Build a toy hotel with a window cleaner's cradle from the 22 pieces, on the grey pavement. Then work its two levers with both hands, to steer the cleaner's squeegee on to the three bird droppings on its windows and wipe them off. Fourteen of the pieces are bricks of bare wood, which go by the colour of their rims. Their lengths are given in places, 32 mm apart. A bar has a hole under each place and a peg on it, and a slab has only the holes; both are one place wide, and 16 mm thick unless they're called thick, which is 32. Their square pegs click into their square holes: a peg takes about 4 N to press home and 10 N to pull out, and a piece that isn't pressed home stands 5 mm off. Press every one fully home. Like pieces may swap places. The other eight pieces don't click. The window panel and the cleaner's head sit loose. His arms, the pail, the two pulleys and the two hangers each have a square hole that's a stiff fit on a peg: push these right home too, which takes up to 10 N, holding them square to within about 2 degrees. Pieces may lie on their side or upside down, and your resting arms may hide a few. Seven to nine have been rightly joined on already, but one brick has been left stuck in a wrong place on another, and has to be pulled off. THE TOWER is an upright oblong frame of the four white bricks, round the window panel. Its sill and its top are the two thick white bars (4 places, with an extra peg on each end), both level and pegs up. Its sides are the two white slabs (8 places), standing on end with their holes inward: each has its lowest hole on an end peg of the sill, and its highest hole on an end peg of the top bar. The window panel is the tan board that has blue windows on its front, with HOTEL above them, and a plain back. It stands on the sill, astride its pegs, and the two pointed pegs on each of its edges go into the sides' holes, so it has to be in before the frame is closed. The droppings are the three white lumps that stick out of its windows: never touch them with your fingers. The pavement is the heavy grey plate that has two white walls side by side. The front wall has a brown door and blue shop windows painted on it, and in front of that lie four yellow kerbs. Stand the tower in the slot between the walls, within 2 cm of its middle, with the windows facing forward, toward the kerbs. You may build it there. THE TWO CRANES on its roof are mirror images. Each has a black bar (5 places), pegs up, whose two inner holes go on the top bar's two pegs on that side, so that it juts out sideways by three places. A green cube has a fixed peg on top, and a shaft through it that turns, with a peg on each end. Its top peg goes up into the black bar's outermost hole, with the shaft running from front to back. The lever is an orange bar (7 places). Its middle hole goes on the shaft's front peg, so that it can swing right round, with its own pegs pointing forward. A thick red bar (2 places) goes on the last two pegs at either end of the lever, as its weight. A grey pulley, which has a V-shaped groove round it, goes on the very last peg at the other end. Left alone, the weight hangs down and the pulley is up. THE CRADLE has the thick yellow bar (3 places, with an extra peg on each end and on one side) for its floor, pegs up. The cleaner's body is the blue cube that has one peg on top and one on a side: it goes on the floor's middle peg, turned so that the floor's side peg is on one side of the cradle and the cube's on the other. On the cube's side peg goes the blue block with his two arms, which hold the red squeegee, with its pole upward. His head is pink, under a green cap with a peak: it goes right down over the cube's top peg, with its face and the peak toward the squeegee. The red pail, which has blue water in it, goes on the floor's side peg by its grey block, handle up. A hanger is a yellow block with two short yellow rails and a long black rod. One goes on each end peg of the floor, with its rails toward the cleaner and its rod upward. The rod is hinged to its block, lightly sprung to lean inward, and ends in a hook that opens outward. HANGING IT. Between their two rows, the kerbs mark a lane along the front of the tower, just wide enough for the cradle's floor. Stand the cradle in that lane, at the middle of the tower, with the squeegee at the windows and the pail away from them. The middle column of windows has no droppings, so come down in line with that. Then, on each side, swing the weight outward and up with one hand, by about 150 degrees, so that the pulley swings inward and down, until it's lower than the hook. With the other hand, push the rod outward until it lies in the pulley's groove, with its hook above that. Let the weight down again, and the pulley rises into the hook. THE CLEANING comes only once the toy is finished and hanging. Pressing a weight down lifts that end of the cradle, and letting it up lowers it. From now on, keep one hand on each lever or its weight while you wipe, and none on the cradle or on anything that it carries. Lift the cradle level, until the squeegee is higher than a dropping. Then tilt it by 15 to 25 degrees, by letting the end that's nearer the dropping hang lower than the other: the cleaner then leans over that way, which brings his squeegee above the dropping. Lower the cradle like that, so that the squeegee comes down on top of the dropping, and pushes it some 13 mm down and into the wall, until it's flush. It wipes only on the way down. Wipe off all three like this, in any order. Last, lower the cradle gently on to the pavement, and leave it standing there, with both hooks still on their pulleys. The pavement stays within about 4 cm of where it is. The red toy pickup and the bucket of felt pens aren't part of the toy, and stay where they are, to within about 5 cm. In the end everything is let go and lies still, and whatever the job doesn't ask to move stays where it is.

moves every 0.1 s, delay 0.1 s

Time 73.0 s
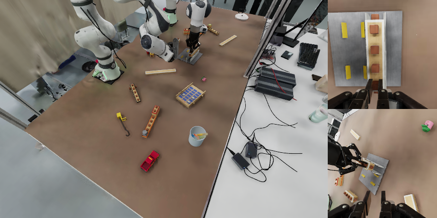C555 R520667484551563558501567426022e407545480 L556691534497600499583502445014e533585646

R498507453491487488500
R501508456491487488500
R502513456491487488500
R503517455491487488500
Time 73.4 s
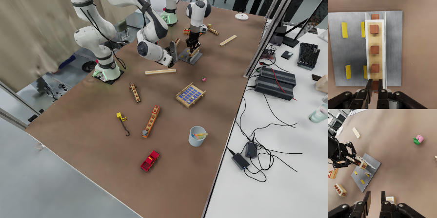C555 R518669473552563558515560421022e408546475 L556691534497600499583502445014e533585646

R503518457492487489500
R503522457492487488500
R503525456491487488500
R503526458491488488500
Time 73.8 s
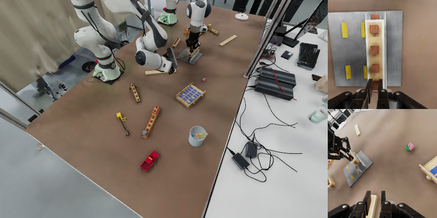C555 R518674461554561558531549419022e411548466 L556691534497600499583502445014e533585646

R503527457491488488500
R503528456491488488500
R503528456491488488500
R502529455490487488500
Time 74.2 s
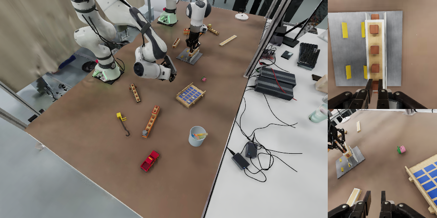C555 R517681449557559557544537418022e414552456 L556691534497600499583502445014e533584646

R502530455490487488500e515526459
R502529456491488488500e514527461
R502529457491488488500
R502528461491488489500
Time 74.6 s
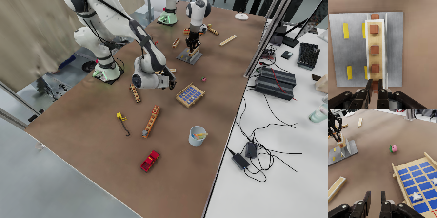C555 R517688437559557557556523420022e417558445 L556691534497600499583502444014e533584646

R502526465492489491500
R502523470493490492500
R502517477495492495500
R501515481496493496500
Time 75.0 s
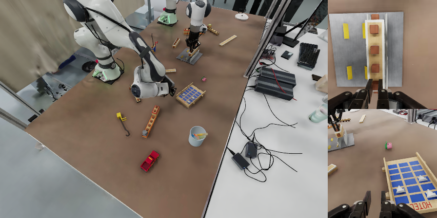C555 R517694428560555558563511423022e419564438 L556691535497600499583502444014e533584646

R500513483496493497500
R499512484496494497500
R498512485497494497500
R498512486497494498500
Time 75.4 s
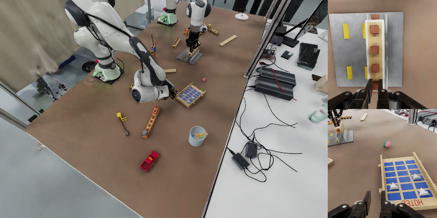C555 R518696424561554558566505425022e420567434 L556691535497600499583502444014e533584646

R497512486497494498500
R498512486497495498500
R498511488498495499500
R497510491498496500500
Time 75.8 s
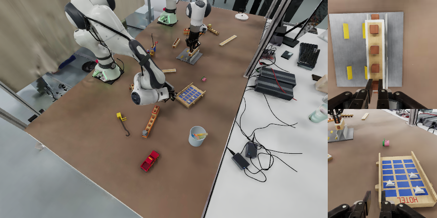C555 R518697421561554558568501427022e420569432 L556691535497600499583502444014e533584646

R497508493499496500500
R497507495499496501500
R497506495499496501500
R497506495499497501500
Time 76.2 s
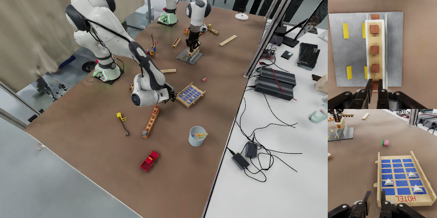C555 R518698420561553559569500428022e420570431 L556691534497600499583502444014e533584646

R498505495
R499504497
R500502499
hold
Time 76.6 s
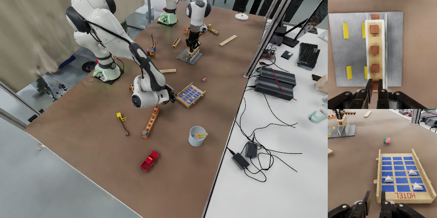C555 R517700419560554559571500429022e420571430 L556690534497600499583502444014e533584646

hold
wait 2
R506506508 L500505500
R513512514 L500508500499500500490
R517517519 L500511500
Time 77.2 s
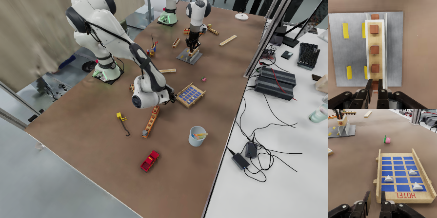C555 R518700420559554560571500430022e421572430 L556691534497600499583502445014e533584646

R521520519 L500514500
R520518514 L500515500
R519514509498503500500 L500516500
R514509503498503500500 L501518499
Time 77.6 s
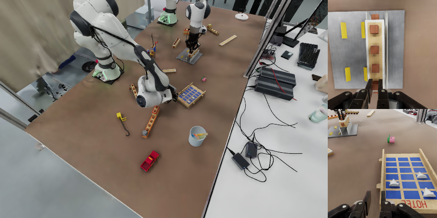C555 R521704426557554562573502431022e423574429 L556694535497600498583501445014e533584646

R511506500498503500500 L500520500
R508504498498503500500 L499522499
R507503498498503500500 L499522499
R507503498498503500477 L499517499
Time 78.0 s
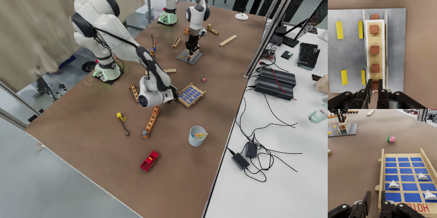C555 R522705427557554562573502431022e424575429 L556698535498600498583501445014e533586645

R506503498498503500477 L499511499
R506503500499503500481 L499506499
R504502501499502499490 L499503499
R501502501499501499494 L499503498
